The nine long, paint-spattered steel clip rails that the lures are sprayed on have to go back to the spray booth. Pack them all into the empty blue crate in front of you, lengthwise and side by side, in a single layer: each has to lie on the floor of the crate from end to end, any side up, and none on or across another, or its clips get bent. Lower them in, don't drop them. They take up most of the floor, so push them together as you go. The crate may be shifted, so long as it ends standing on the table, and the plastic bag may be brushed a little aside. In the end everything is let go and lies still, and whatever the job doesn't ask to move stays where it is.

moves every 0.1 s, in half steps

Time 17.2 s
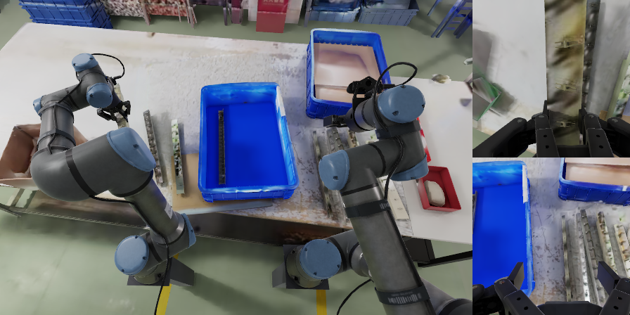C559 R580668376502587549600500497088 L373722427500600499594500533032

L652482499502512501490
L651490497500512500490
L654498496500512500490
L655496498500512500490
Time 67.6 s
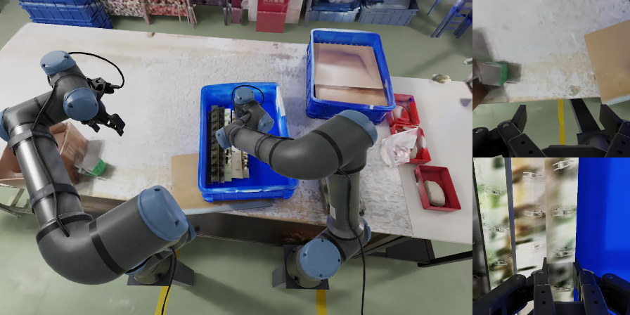C559 R503764425501600500600499503031 L381690386500600500598500480087

R498498499499500502508
hold
hold
hold
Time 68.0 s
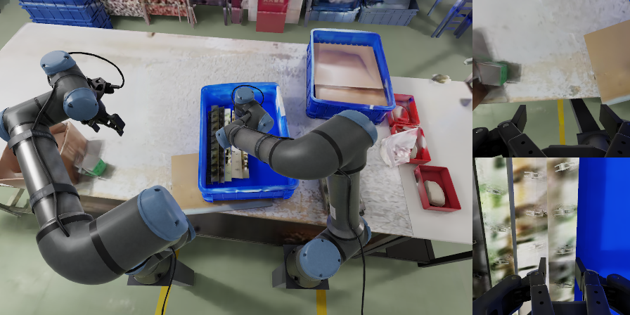C559 R503764425500600499600500503036 L381690386500600500598500480087

hold
R500492500
R500486500
R500450500
R500420500
R512378497
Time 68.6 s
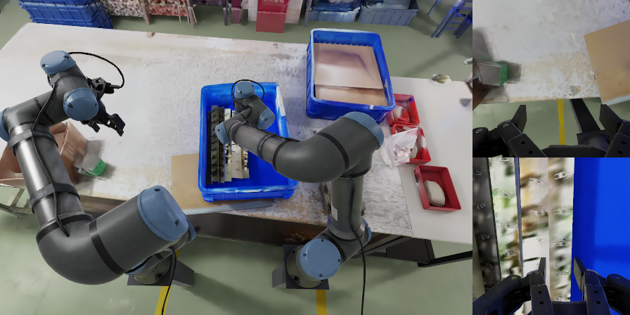C559 R503754426500600499600500503036 L381690386500600500598500480087

R523364492
R562372481
R592394472
R630440459500498500500
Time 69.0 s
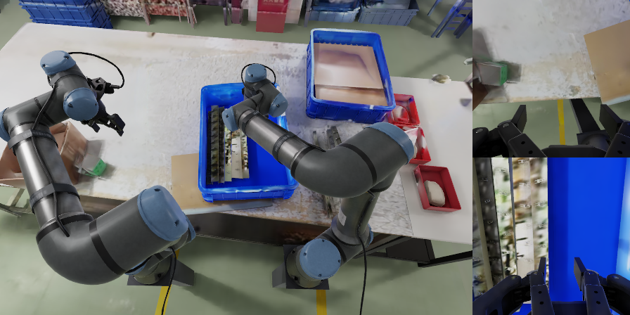C559 R514733422500600500600500503036 L381690386500600500598500480087

R642468456
R650496453
R649496457
R648500454500498500500
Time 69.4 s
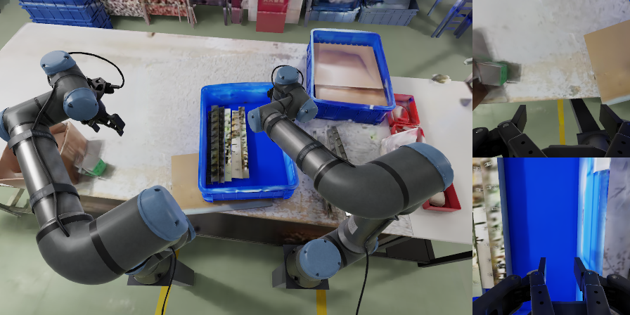C559 R541730414500600500600500504036 L381690386500600500598500480087

R649500455
R649502455500498500505
R649502455500500500505
R648500454500498500506
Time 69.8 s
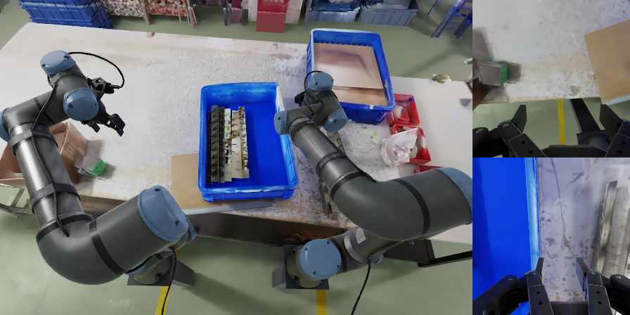C559 R568730406500600500600500505042 L381690386500600500598500480087

R648500454
R649500455
R649502455
R648504454
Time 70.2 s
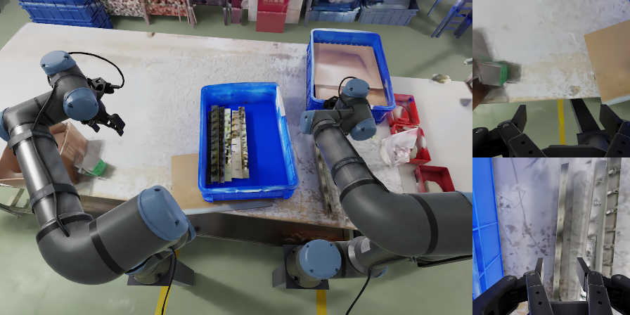C559 R595730399500600500600500506043 L381690386500600500598500480087

R648508454500498500500
R641530455
R632552460
R585576473
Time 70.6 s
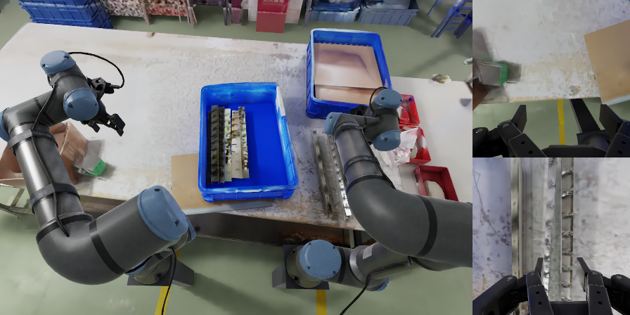C559 R619736391500600500600500506043 L381690386500600500598500480087

R546582483
R509564493
R504538495
R498514499
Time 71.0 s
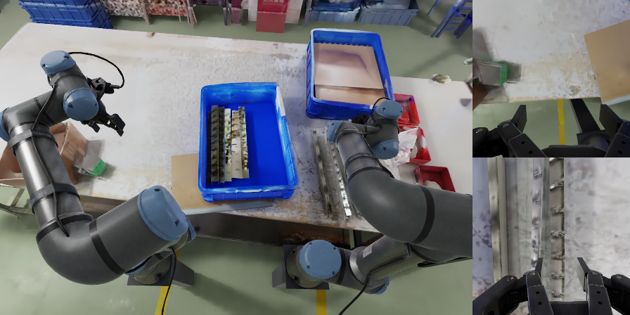C559 R623745390500600500600500506043 L381690386500600500598500480087

R499508497
hold
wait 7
R502522501
R502544501
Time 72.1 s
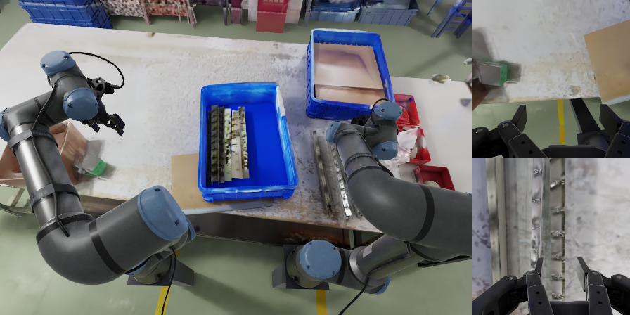C559 R623747390500600500600500506043 L381690386500600500598500480087

R503564499500498500492
R503566499500498500492
R503566499500500500492
R501564498
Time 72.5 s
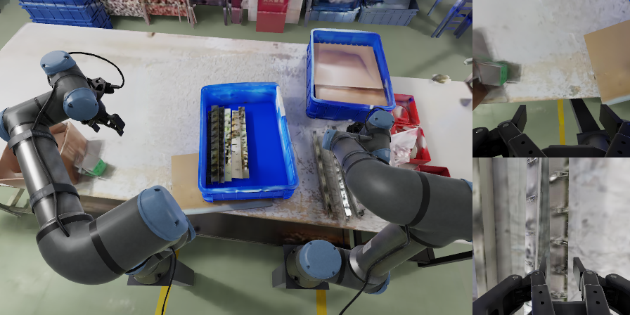C559 R623760390500600500600500507035 L381690386500600500598500480087

R501556498
R501552498
R502534501
R500522500
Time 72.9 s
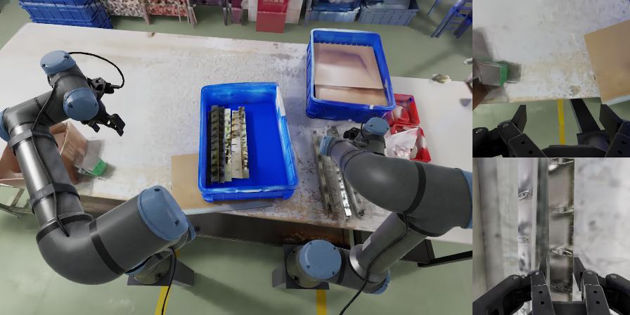C559 R623768390500600500600500507035 L381690386500600500598500480087

R502506501500500500493
R500502500500500500493
R500498500500500500466
R500498500500500500473
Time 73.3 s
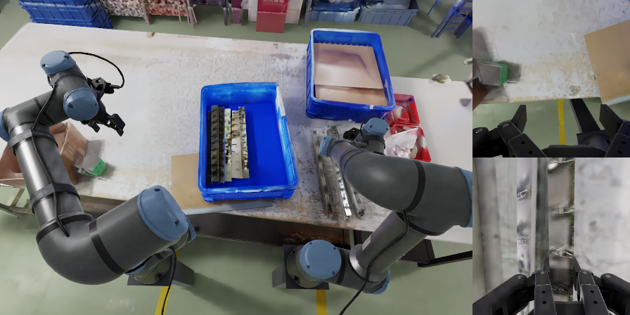C559 R623769390500600500600500507024 L381690386500600500598500480087

R500498500500500500474
R502498501500500500480
R502498501500500500480
R502498501501500498480
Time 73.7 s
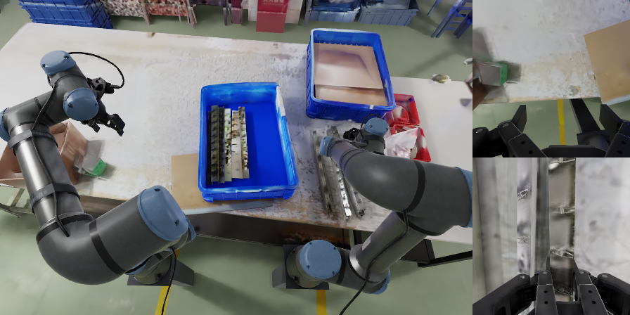C559 R623769389499600500600501507021 L381690386500600500598500480087

R502494501
R501490503
R499464502
R498440504
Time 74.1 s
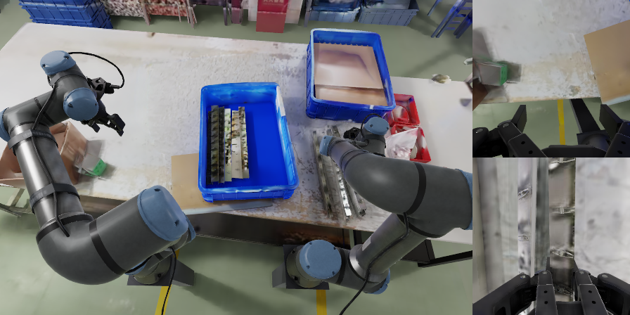C559 R623765389500600500600500507021 L381690386500600500598500480087

R499396502
R500372504
R496350505
R493346506
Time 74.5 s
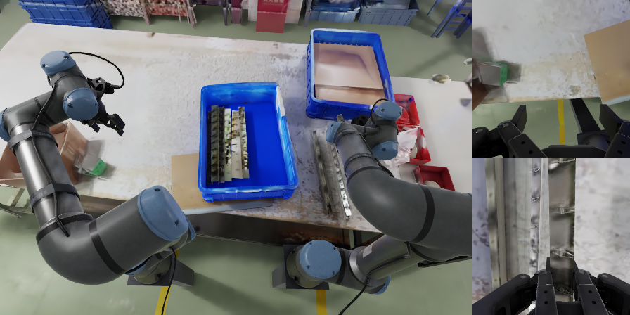C559 R623743389500600500600500507021 L381690386500600500598500480087

R459360515
R430372527
R385420540
R369452547
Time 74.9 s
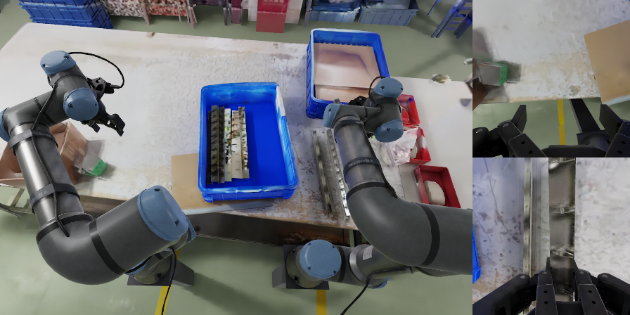C559 R609723394500600500600500507021 L381690386500600500598500480087

R353486549500502500490
R353492549
R353496551
R353500551
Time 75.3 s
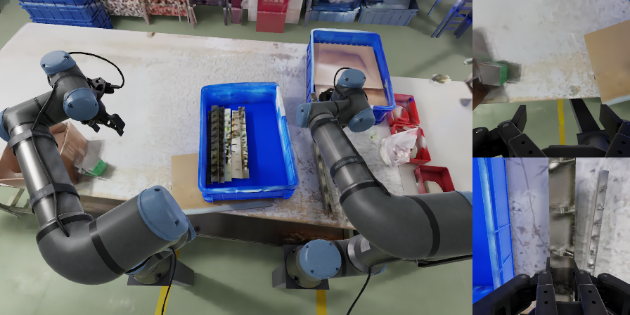C559 R583722403500600500600500506021 L381690386500600500598500480087

R353500549500502500490
R353498551
R353498551
R353500551
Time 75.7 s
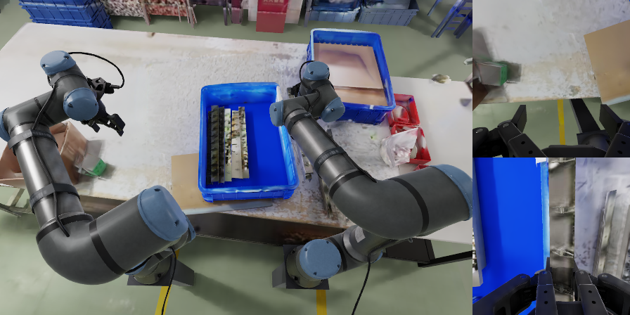C559 R556722412500600500600500505021 L381690386500600500598500480087

R353500549500502500490
R353500551
R351500550
R351500550
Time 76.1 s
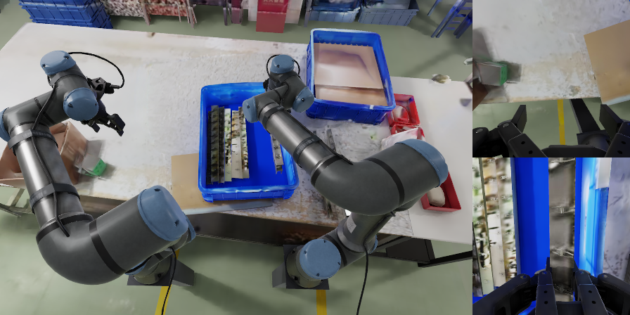C559 R530722420500600500600500504021 L381690386500600500598500480087

R374516540500502500490
R398532535
R445540518
R471532512
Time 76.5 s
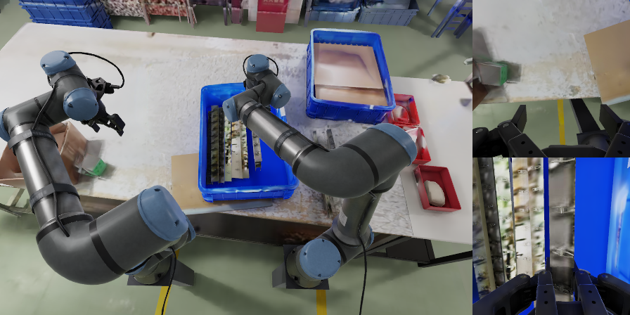C559 R514727426500600500600500503021 L381690386500600500598500480087

R497518501
R497508501
hold
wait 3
R500522500
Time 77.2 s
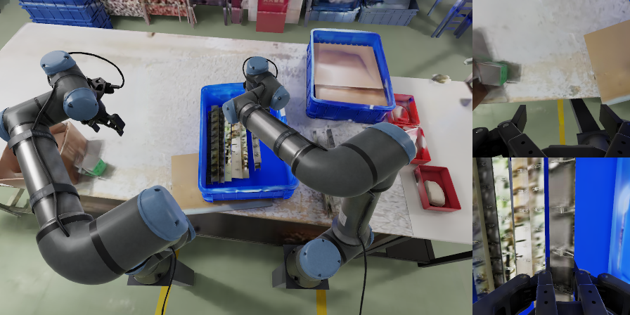C559 R513729426500600500600500503021 L381690386500600500598500480087

R500544500
R500582500
R499602502
R500612500
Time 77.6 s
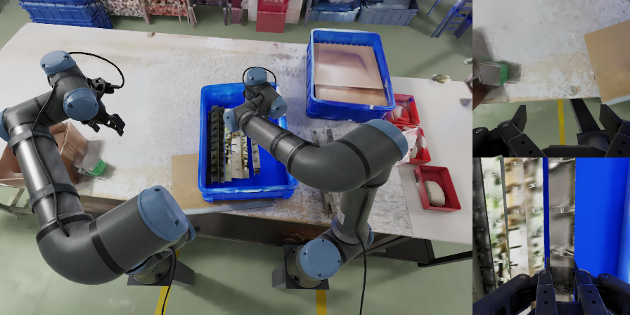C559 R513743426500600500600500503021 L381690386500600500598500480087

R500606500
R502588501
R502574501
R502560501
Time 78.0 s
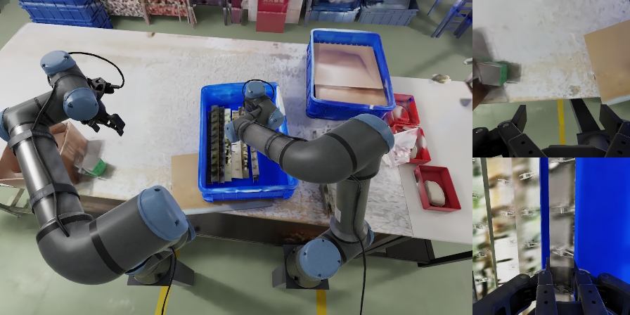C559 R513758426500600500600500503021 L381690386500600500598500480087

R503558499
R502542501
R502528501
R500512500500500500514
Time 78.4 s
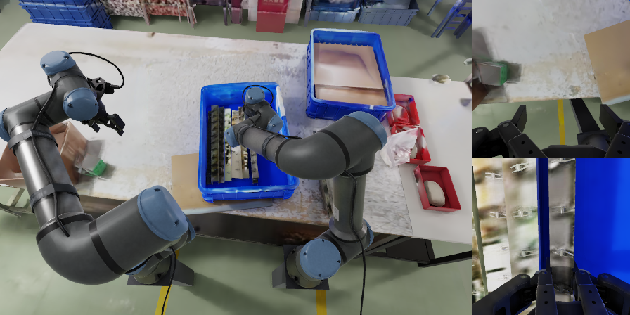C559 R513765426500600500600500503021 L381690386500600500598500480087

R503506499500500500508
R503502499500500500508
hold
hold
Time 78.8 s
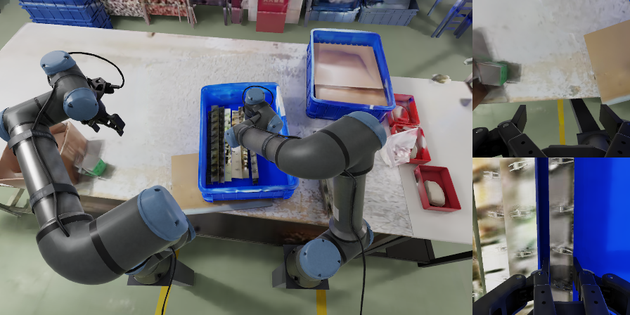C559 R513766426500600500600500503029 L381690386500600500598500480087

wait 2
R500494500
R500486500
R500452500
R499422502
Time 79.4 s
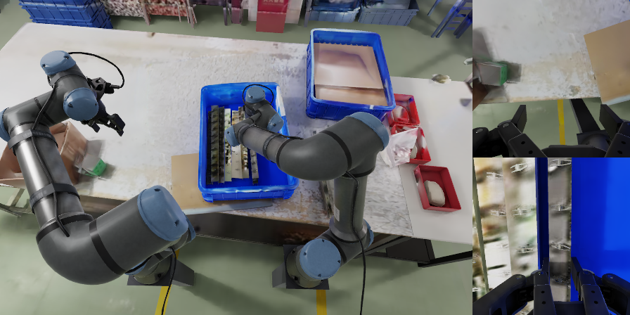C559 R514761426500600500600500503029 L381690386500600500598500480087

R507380499
R516362494
R552364481
R580384469
